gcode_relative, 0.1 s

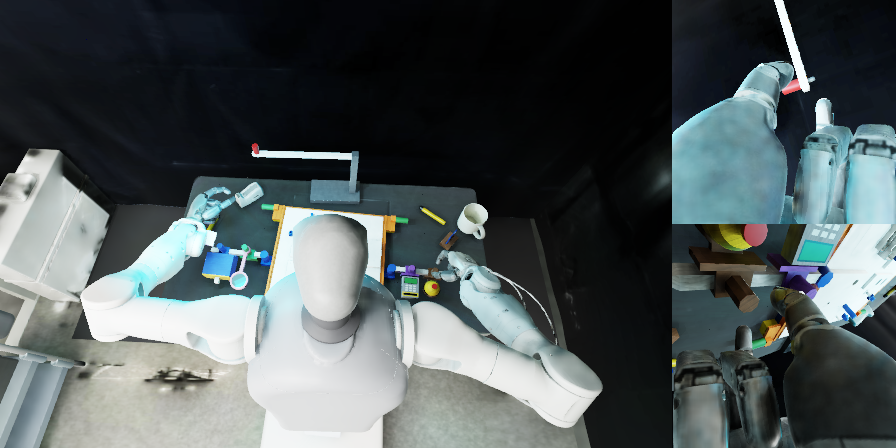R 288 -352 119, 10 38 -92, -90 43 8, 36, tips -49 -74 200, -45 -120 200, -24 -78 97, -3 -79 92, 16 -86 81. L 489 355 228, 50 -83 -22, 75 55 -36, 37, tips -47 75 195, -46 121 196, -24 80 99, -4 81 93, 14 86 82. Camera -173 -13 1281, 47 1 -88, 2 -100 1

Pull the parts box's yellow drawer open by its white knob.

T1 G91 G1 X0.0 Y0.0 Z0.0 A0.0 B0.0 C0.0 S38.2
T2 G91 G1 X-25.6 Y6.6 Z-7.7 A-1.3 B3.0 C1.4 S39.5
